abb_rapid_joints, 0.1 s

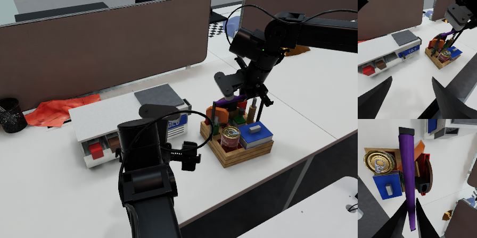R joints 33 107 104 -72 13 -52, 356 -108 183, 32 -2 -95, 95 -8 32, 16. L joints -12 42 36 -23 18 13, 266 194 201, 71 -49 -50, -57 -82 0, 82. Camera -113 349 631, 68 -35 -65, -45 -89 0
T_ROB_R: MoveAbsJ [32.7,106.5,103.7,-71.9,12.8,-52.4], vmax, fine, tool0;
T_ROB_R: g_MoveTo 15.8;
T_ROB_L: MoveAbsJ [-12.1,41.7,36.4,-23.3,17.7,13.1], vmax, fine, tool0;
T_ROB_L: g_MoveTo 81.6;

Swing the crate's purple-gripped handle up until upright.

T_ROB_R: MoveAbsJ [32.5,106.8,104.5,-72.5,12.4,-52.5], vmax, fine, tool0;
T_ROB_R: g_MoveTo 56.3;
T_ROB_L: g_MoveTo 81.8;
